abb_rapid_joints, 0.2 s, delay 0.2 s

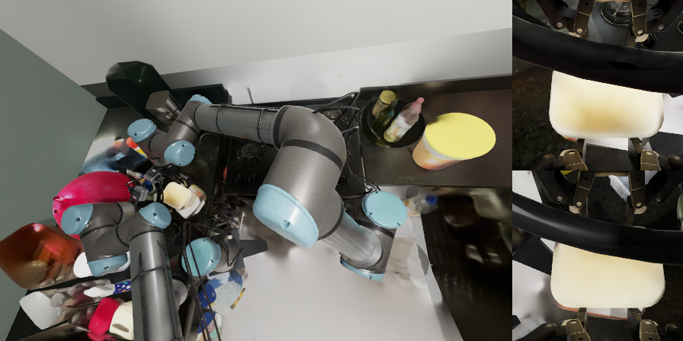R joints 140 -57 71 -105 -74 91, 303 373 283, -20 18 -96, 65 76 1, 48. L joints 108 -130 142 -110 -103 -123, 214 450 282, 20 -18 -96, -65 -76 1, 49. Camera -28 -22 954, 40 10 -91, -23 -95 -20
T_ROB_R: MoveAbsJ [140.0,-57.1,71.3,-104.9,-74.5,90.8], vmax, fine, tool0;
T_ROB_R: g_MoveTo 47.6;
T_ROB_L: MoveAbsJ [107.8,-129.9,141.7,-110.3,-103.4,-122.6], vmax, fine, tool0;
T_ROB_L: g_MoveTo 48.9;

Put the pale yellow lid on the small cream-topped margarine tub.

T_ROB_R: MoveAbsJ [139.2,-57.6,71.6,-104.4,-74.0,89.8], vmax, fine, tool0;
T_ROB_L: MoveAbsJ [110.7,-130.0,141.3,-109.1,-104.3,-119.6], vmax, fine, tool0;
T_ROB_L: g_MoveTo 49.0;
